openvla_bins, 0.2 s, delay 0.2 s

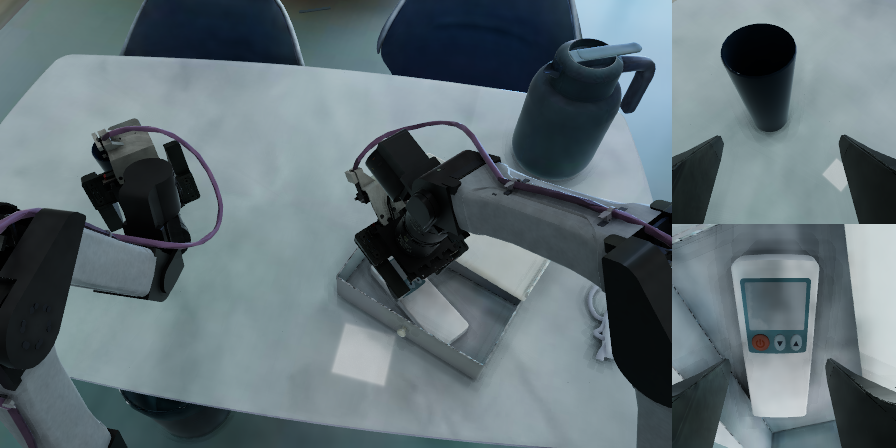R 112 78 803, -13 36 92, 81 -49 30, 72. L -300 -64 856, -48 -59 65, 87 -41 27, 87. Camera 766, -3 -56 -83

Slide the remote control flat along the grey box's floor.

128 130 131 128 126 128 211 128 129 129 128 128 128 255
